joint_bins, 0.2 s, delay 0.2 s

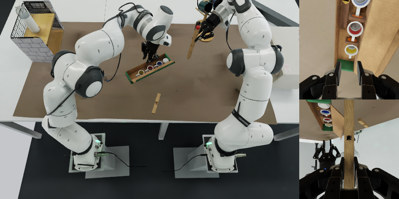R joints -3 40 -4 -66 52 57 52, 562 -240 240, -60 70 -38, -76 -65 1, 18. L joints -37 21 -11 -88 12 94 5, 471 49 154, -12 29 -95, -78 -61 -9, 31. Camera -203 21 1079, 40 0 -92, 1 -100 0

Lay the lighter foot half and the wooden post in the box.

128 128 128 128 128 128 128 1 126 107 126 105 123 137 114 109
